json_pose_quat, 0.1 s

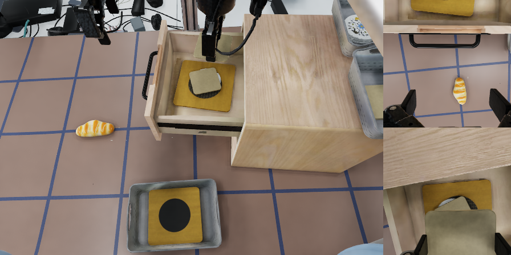R 587 -64 365, 0 0 -100, -97 24 0, 79. L 598 161 424, 0 0 -100, -100 10 0, 88. Camera 175 -26 807, 42 4 -91, -2 -100 -5
{"right": {"position": [0.587, -0.064, 0.365], "rotation": [0.002, 0.615, -0.789, -0.001], "gripper": 0.079}, "left": {"position": [0.598, 0.161, 0.424], "rotation": [0.001, -0.671, 0.741, -0.002], "gripper": 0.088}}

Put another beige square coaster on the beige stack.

{"right": {"position": [0.586, -0.066, 0.374], "rotation": [0.001, 0.615, -0.789, -0.001], "gripper": 0.073}, "left": {"gripper": 0.089}}
